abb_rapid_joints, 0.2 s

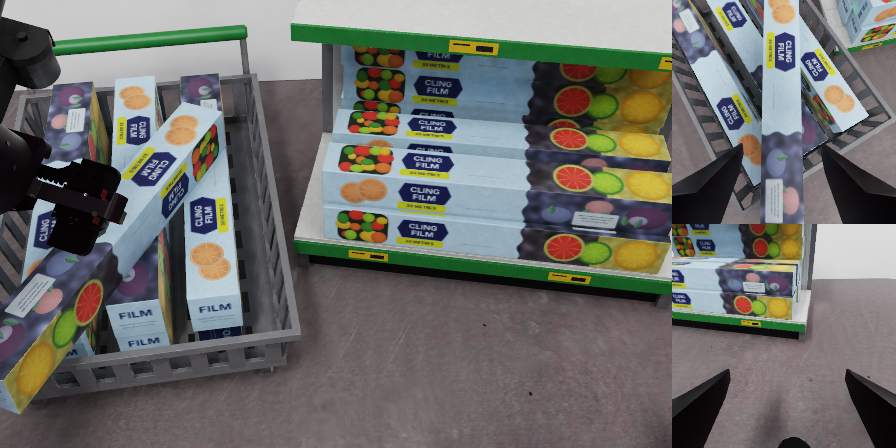R joints -3 5 0 -9 -2 0, 240 -314 111, 97 -4 -26, -4 -100 -1, 92. L joints -17 90 91 -57 3 10, 381 187 221, 49 -21 -85, -44 -90 -3, 63. Camera -48 18 617, 71 -6 -70, -8 -100 0
T_ROB_R: MoveAbsJ [-3.3,5.3,0.4,-8.9,-1.5,0.2], vmax, fine, tool0;
T_ROB_R: g_MoveTo 91.6;
T_ROB_L: MoveAbsJ [-16.5,90.5,90.6,-57.5,2.7,9.6], vmax, fine, tool0;
T_ROB_L: g_MoveTo 62.6;

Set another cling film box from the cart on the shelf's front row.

T_ROB_L: MoveAbsJ [-16.1,91.0,91.2,-58.9,4.1,9.3], vmax, fine, tool0;
T_ROB_L: g_MoveTo 63.7;
